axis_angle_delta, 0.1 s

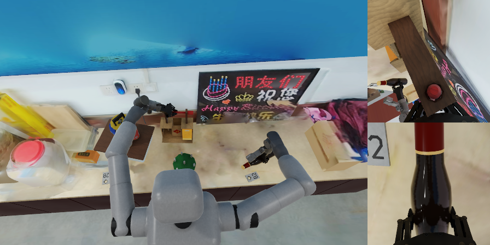R 395 -545 31, 4 -8 -100, 91 40 0, 57. L 640 21 274, 19 -71 -68, 93 -9 36, 14. Camera -85 -13 1249, 55 -1 -83, -5 -100 -2

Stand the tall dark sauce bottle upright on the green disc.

right position: -0.1 0.0 0.5; gripper: 1.6
left position: 0.0 0.0 0.0; rotation: 0.10 -0.51 0.85 0.1; gripper: 0.0
